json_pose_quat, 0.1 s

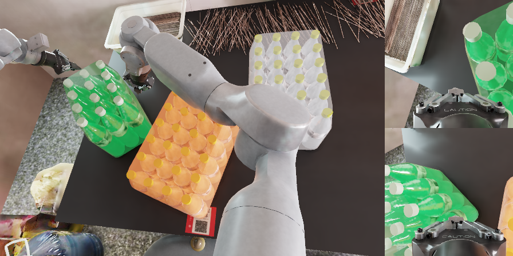R 591 159 257, 13 44 -89, -15 -88 -46, 0. L 733 463 244, 45 -9 -89, -85 -33 -40, 0. Camera 154 -211 858, 43 23 -87, 11 -97 -21
{"right": {"position": [0.591, 0.159, 0.257], "rotation": [0.232, -0.968, 0.087, -0.046], "gripper": 0.000}, "left": {"position": [0.733, 0.463, 0.244], "rotation": [0.098, -0.786, 0.570, -0.217], "gripper": 0.000}}

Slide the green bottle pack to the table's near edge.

{"right": {"position": [0.594, 0.169, 0.254], "rotation": [0.237, -0.966, 0.093, -0.036]}, "left": {"position": [0.733, 0.462, 0.245], "rotation": [0.098, -0.786, 0.569, -0.219]}}
